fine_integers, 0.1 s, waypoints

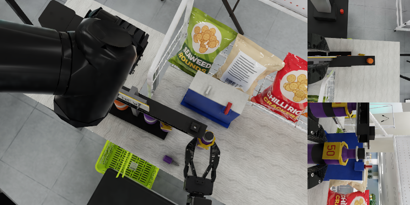R 391 -56 88, 96 29 -5, 29 -96 0, 45. L 364 231 347, 0 25 -97, 100 1 0, 24. Camera 208 27 975, 23 12 -96, 46 -89 0
39096,-5551,8753,-21163,-3166,-20207,4543,36439,23104,34734,-20803,-20955,-2575,2404

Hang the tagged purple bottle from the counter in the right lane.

39179,-5529,9119,-21036,-3166,-20297,3450,36520,23060,34730,-20837,-20987,-2479,2518
